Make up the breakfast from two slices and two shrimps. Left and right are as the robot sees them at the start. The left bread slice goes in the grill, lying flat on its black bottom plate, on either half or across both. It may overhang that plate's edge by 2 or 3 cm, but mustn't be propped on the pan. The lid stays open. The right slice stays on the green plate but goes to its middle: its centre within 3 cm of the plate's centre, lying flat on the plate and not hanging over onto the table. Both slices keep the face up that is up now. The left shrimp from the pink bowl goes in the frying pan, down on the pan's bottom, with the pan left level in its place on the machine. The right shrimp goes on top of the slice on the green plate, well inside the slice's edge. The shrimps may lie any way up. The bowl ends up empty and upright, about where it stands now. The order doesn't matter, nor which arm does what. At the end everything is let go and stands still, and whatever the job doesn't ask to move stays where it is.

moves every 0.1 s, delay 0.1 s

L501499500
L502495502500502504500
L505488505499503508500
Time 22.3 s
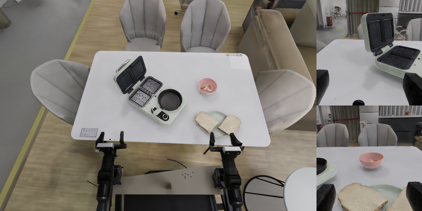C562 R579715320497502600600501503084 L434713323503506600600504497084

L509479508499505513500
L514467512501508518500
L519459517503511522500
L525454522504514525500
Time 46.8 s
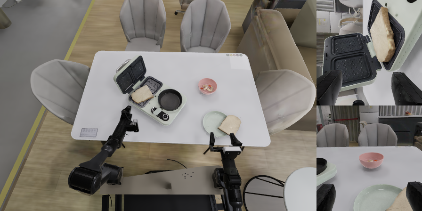C562 R579715320497502600600501503084 L455717357523532592494595468054

L500516502495501502500
L500516502495501502500
L500516502495500502500
L500516502495500502500
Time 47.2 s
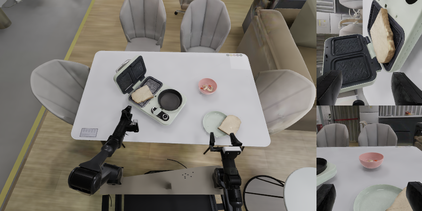C562 R579715320497502600600501503084 L456717357523532592493595468054

R501500500499501501500 L499516502495500502500
R503500502497502503500 L499516502495500502500
R507499504493504507500 L500516502495500502500
R511499506488507512500 L500516502495501502500
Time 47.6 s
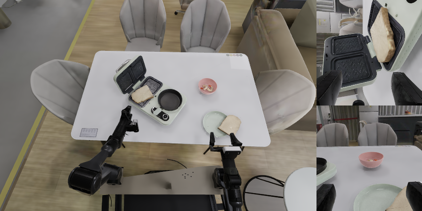C562 R579715320498503600600502502084 L455717357523532592494595468054

R514499508484510517500 L500516502495501502500
R517500510481513521500 L500516502495501502500
R520501512479516525500 L500516502495500502500
R522502514478519528500 L499516502495500502500
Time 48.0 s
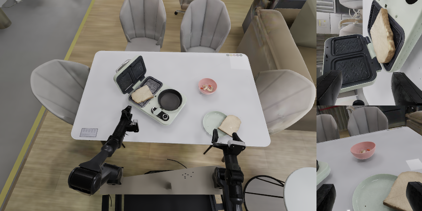C562 R584714322508520598598519488084 L456717357523532592493595468054

R524503515477521532500 L499516502495500502500
R525505517477524535500 L499516502495500502500
R527507518477526537500 L500516502495500502500
R529509518478528539500 L500516502495500502500
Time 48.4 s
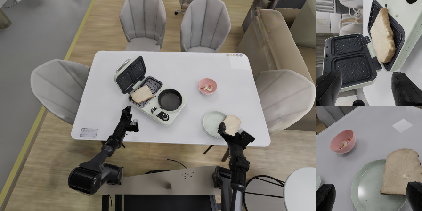C562 R592714327519547586579544458084 L456717357523532592494595468054

R530511518479530540500 L499517503495500502500
R531513517481531540500 L500516502495501502500
R531514515482531541500 L500516502495501502500
R531515513483531540500 L501516502495501502500
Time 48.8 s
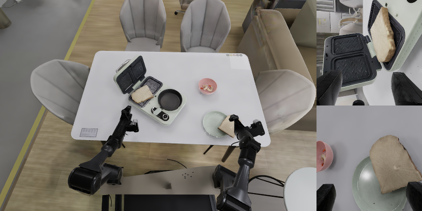C562 R604717334520572566536558426084 L455717357523532592494595468054

R530516510485529539500 L500516502495501502500
R528515507487528537500 L500516502495500502500
R525514504489526535500 L500516502495500502500
R520512501491523532500 L500516503495500502500
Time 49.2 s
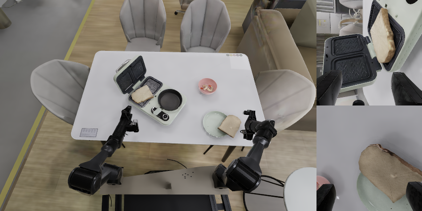C562 R618723340508587549484550415084 L456717357523532592494595468054

R514509499493519529500 L500516502495500502500
R508506497495515525500 L500516502495501502500
R501501496496511521500 L500516502495501502500
R493497495498506515500 L500516502495501502500
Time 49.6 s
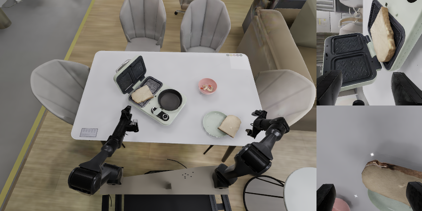C562 R629729341497591542452536420084 L455717357523532592494595468054

R487492494499501511500 L501516502495501502500
R483490494500498508500 L500516502495500502500
R481489494501497507500 L500517502495500502500
R480489494501497506500 L499516503495500502500
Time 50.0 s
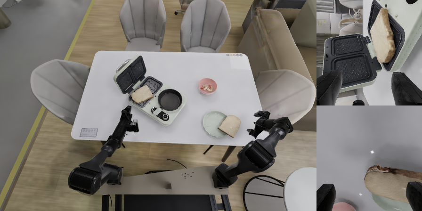C562 R631730341494591541446531422084 L456717357523532592494595468054

R480489494501497506500 L500516503495500502500
R480489494500497506500 L500516502495500502500
R480489494500497506500 L500516502495501502500
R480489494501497506500 L500516502495501502500
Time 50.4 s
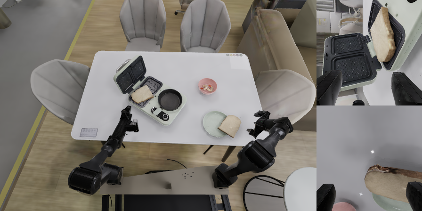C562 R631730341494591541446531422084 L455717357523532592494595468054

R480489494501497506500 L500516502495501502500
R480489494501497506500 L500516502495501502500
R480489494500497506500 L500517502495500502500
R480489494500497506500 L500517503495500502500
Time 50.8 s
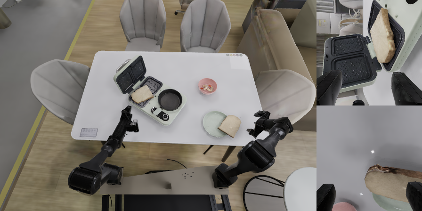C562 R631730341493591541445531422084 L456717357523532592494595468054

R480489494501497506500 L500516503495500502500
R480489494501496506500 L500516502495500502500
R500500500500500500500 L500517502495500502500
L500516502495501502500
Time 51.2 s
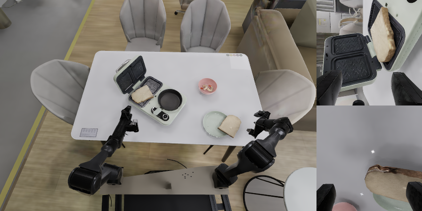C562 R632730342494591541445531423084 L455717357523532592494595468054

R497497499 L501516502495501502500
R489491496500498502500 L501516502495501502500
R485489495500497503500 L501516502495501502500
R485489496500497503500 L500516503495500502500
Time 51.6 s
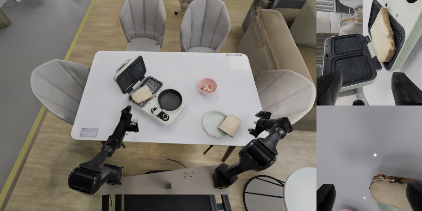C562 R635733343497591541443532424084 L455717357523532592494595468054

R477502495496495510460 L500517502495500502500
R471513495493493515460 L500516502495501502500
R471513494493493515460 L500516502495501502500
R471514494492493516479 L501516502495501502500
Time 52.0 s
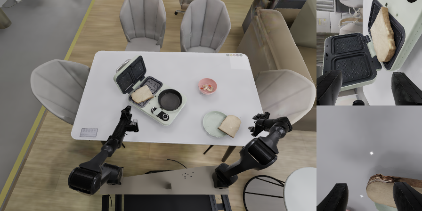C562 R633736343491592538443526422045 L455717357523532592494595468054

R472511494493493515491 L500517502495500502500
R472510494493493516500 L500517502495500502500
R474504494494494513500 L499517503495500502500
R475501494495494512500 L500516502495501502500
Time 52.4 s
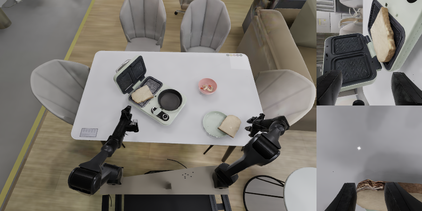C562 R630743343480593531444515419031 L455717357523532592494595468054

R475498494496495512500 L500516502495501502500
R476498493496495512500 L501517502495501502500
R476498492496495512500 L500517502495500502500
R476496493496495512500 L500516502495500502500
